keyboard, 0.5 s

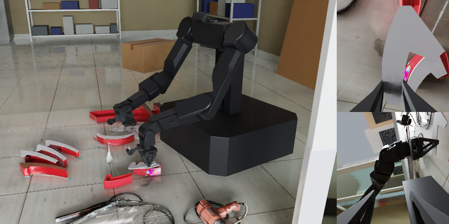R -187 642 1634, 52 0 -85, 21 97 13, 54. L -102 799 1452, 1 100 0, -49 1 87, 27. Base. Camera 892, 0 34 94, 100 0 0

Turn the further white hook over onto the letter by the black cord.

L> x27 B 9 8 -1.7
